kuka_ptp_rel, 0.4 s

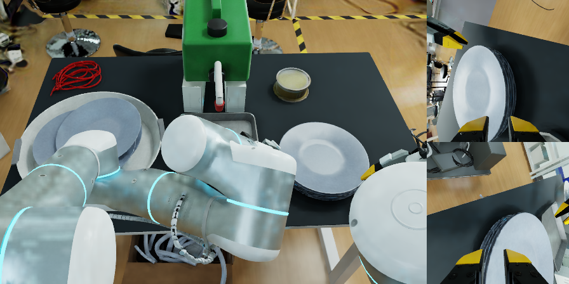R joints -117 95 -57 116 -20 41 -113, 547 -378 77, 3 66 -75, 35 70 62, 24. L joints 1 36 87 131 -25 176 125, 587 -148 102, 32 -62 -72, -39 60 -70, 23. Camera 57 38 845, 63 -2 -78, -2 -100 1

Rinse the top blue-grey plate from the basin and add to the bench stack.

R: PTP_REL {A1 0.09, A2 2.23, A3 -0.41, A4 -0.56, A5 1.04, A6 -2.90, A7 -2.25}
R: GRIP(24.0)
L: PTP_REL {A1 6.93, A2 3.84, A3 -2.80, A4 1.94, A5 8.20, A6 -4.75, A7 0.60}
L: GRIP(23.8)
